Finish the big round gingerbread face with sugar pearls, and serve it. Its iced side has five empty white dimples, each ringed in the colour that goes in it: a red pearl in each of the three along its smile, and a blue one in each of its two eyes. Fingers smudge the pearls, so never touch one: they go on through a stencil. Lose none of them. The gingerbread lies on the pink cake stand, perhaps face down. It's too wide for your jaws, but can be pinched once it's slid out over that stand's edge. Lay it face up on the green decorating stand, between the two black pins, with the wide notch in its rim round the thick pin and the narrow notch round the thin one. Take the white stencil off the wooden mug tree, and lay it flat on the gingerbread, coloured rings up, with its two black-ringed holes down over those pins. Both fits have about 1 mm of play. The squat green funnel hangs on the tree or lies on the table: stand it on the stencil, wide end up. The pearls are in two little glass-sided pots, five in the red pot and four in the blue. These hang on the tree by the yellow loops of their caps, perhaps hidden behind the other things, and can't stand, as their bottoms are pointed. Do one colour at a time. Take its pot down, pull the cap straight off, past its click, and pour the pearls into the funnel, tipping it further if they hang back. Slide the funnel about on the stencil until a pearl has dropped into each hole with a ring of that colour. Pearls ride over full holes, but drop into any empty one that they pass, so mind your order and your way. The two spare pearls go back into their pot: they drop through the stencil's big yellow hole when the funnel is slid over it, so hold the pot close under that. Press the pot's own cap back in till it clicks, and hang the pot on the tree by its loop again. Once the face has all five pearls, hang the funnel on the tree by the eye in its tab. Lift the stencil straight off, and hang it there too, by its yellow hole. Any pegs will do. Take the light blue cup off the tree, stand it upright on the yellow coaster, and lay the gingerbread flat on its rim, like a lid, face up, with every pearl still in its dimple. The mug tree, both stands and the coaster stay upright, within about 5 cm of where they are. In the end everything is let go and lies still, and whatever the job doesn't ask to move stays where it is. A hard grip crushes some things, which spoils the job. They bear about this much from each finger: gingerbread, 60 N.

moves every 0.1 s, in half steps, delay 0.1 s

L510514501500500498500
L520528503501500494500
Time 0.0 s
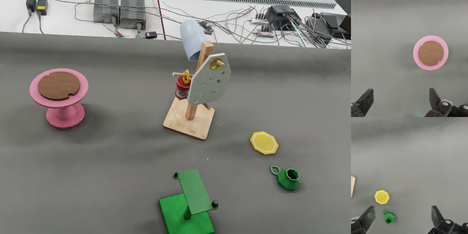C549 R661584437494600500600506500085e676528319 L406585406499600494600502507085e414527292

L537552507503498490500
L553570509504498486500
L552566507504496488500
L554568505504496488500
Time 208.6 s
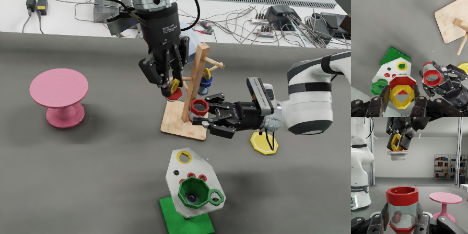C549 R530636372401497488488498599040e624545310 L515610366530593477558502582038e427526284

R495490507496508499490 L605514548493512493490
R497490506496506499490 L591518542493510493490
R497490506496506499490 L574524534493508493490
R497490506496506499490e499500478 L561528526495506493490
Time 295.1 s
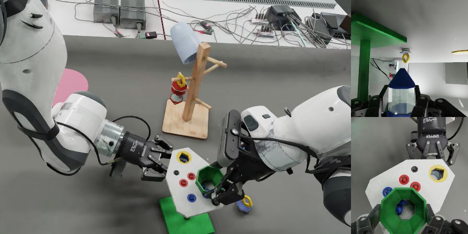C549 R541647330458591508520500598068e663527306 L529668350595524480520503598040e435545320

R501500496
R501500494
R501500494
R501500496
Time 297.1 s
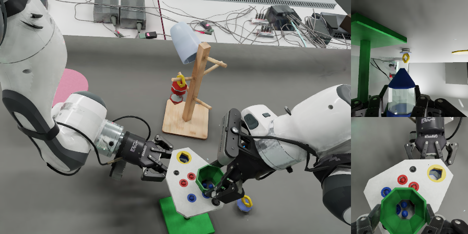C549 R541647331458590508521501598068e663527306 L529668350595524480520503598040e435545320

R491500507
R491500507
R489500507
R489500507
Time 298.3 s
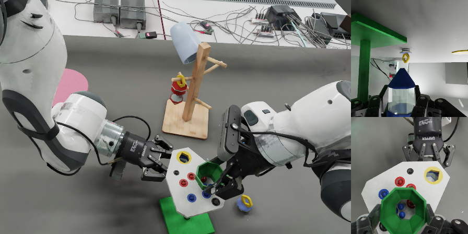C549 R541646333458590508521501598068e663527306 L529668350595524480520503598040e435545320

R485506508
R485506508
R483508510
R483508510
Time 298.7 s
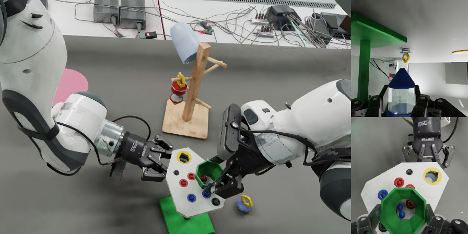C549 R541646333457590508521501598068e663527306 L529668350595524480520503598040e435545320

R483508510
R483510510
R483510510
R483512510
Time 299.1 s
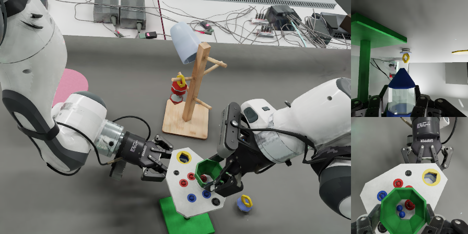C549 R540646334457590508521501598068e663527306 L529668350595524480520503598040e435545320

R481512510
R481512510
R481512510
R483512510
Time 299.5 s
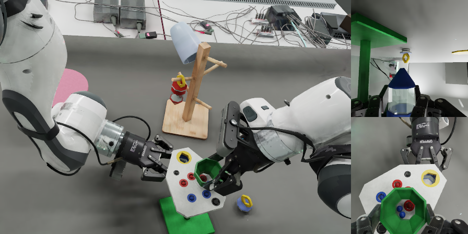C549 R540646334457590508521501598068e663527306 L529668350595524480520503598040e435545320

R483512510
R483512510
R483512510
R483512510
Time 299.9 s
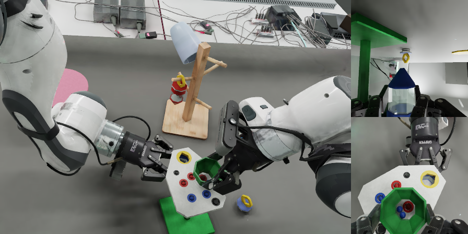C549 R540646335457590508521501598068e662528306 L529668350595524480520503598040e435545320

R482512512
R482512512
R482512512
R483512510
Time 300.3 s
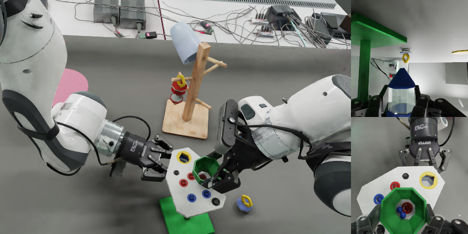C549 R539646335457590508521501598068e662528306 L529668350595524480520503598040e435545320

R483512510
R483512510
R483512510
R482512512
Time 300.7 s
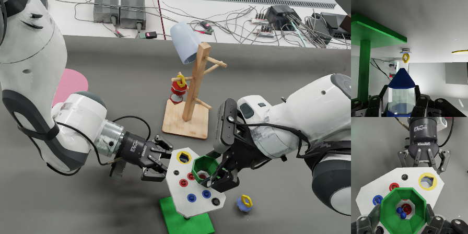C549 R539646336457590508521501598068e661528307 L529668350595524480520503598040e435545320

R482514512
R483514510
R485514508
R485512506
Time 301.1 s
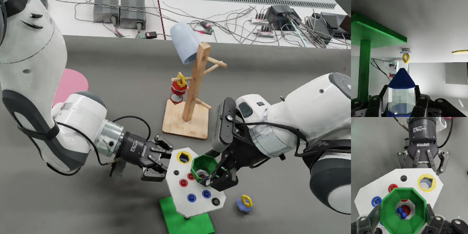C549 R538646337457590508521501598068e661528307 L529668350595524480520503598040e435545320

R487512506
R487512506
R487510506
R491508505
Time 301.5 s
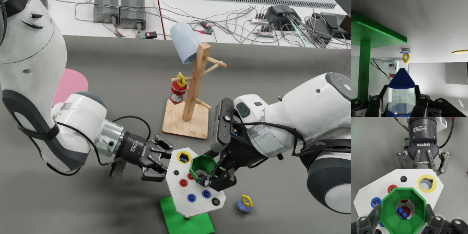C549 R538646337457590508520501598068e660528307 L529668350595524480520503598040e435545320

R495504505
R499502504
hold
R506500501
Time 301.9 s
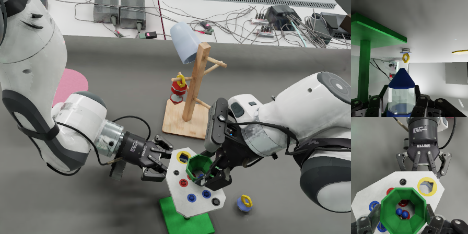C549 R536647337458590508520501598068e657529307 L529668350595524480520503598040e435545320

R506500501
R506500501
R506500501
R504500501
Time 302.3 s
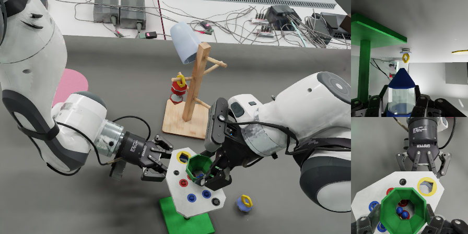C549 R536647338458590508520501598068e657529307 L529668350595524480520503598040e435545320

R504500499
R504500499
R504500499
R504500499
R504500499
R504500499
R504500499
R504500499
R504500499
R504500499
hold
R502500500
R502500502
R502498502
R499498504
R499498504
R497498506
R497498506
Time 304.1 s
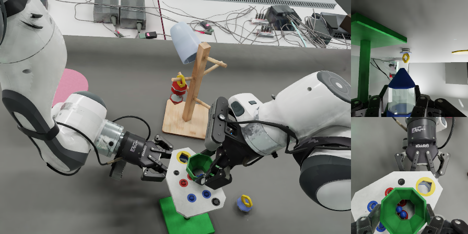C549 R536647338458590508520500598068e657529307 L529668350595524480520503598040e435545320

R495498505
R493498505
R493498505
R491498507
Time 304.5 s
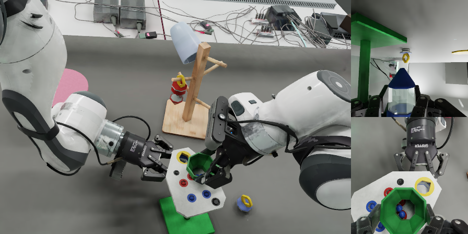C549 R536647339458590508520500598068e657529307 L529668350595524480520503598040e435545320

R491498507
R491498507
R489498509
R489498509
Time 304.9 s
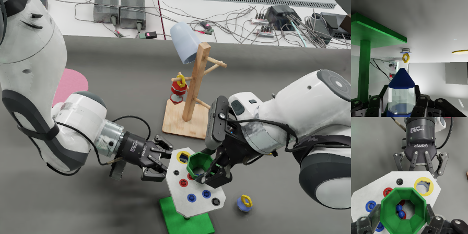C549 R536647339458590508520500598068e657529307 L529668350595524480520503598040e435545320

R487498508
R485498510
R485498510
R483498510
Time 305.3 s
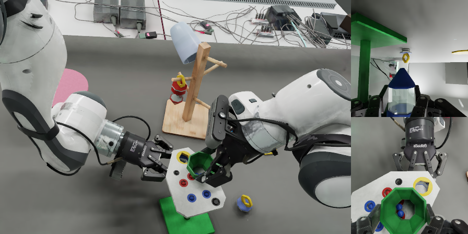C549 R536647340458590508520500598068e657529307 L529668350595524480520503598040e435545320

R483498510
R481498510
R479498509
R479498509
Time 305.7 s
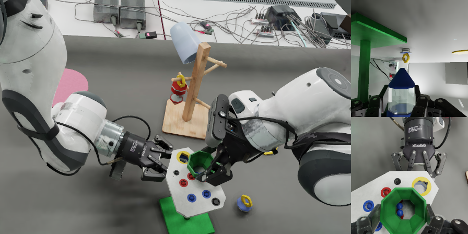C549 R537647340458591508520500598068e657529307 L529668350595524480520503598040e435545320

R476498511
R476498511
R474498511
R472498511
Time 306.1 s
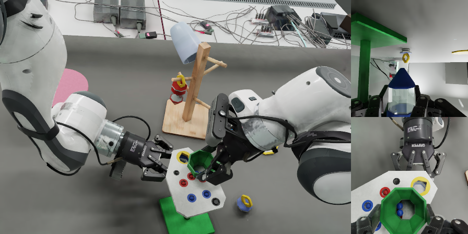C549 R537647341459591508520500598068e657529307 L529668350595524480520503598040e435545320

R472498511
R470498512
R470498512
R468498512
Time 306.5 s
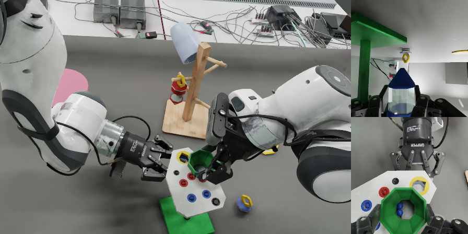C549 R537647341459591508520500598068e657529308 L529668350595524480520503598040e435545320

R466500512
R466500512
R466500512
R466500514
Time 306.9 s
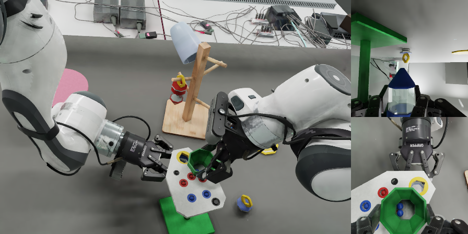C549 R537647342459591508519500598068e657529308 L529668350595524480520503598040e435545320

R466500514
R466500514
R466500514
R466500514
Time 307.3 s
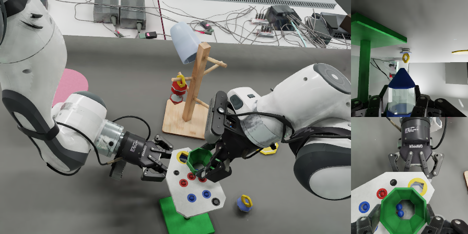C549 R536647342459591508519500598068e657529308 L529668350595524480520503598040e435545320

R466500514
R466500514
R466500514
R466500514
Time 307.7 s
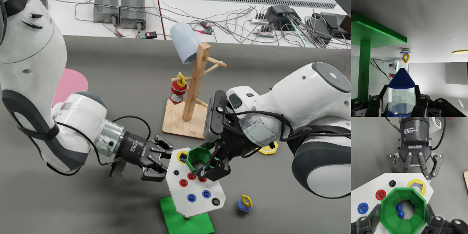C549 R536647343459591508519500598068e656529308 L529668350595524480520503598040e435545320

R466500514
R466500514
R466500512
R468500512
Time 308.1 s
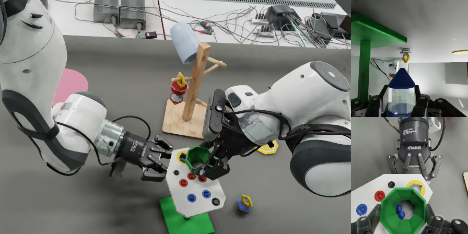C549 R535647344459591508519500598068e656529308 L529668350595524480520503598040e435545320

R468500510
R468500510
R473500509
R479500505
